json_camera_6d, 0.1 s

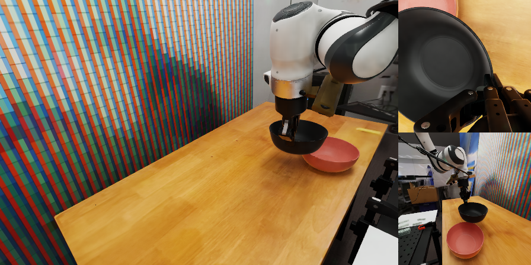R 262 25 616, 24 77 60, -53 62 -58, 5. Camera 454, -8 -89 -44
{"arm": {"position": [0.262, 0.025, 0.616], "rotation": [0.814, 0.174, -0.555, -0.528, 0.620, -0.580], "gripper": 0.005}}

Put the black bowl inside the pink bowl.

{"arm": {"position": [0.342, 0.013, 0.613], "rotation": [0.825, 0.197, -0.530, -0.524, 0.619, -0.585], "gripper": 0.000}}
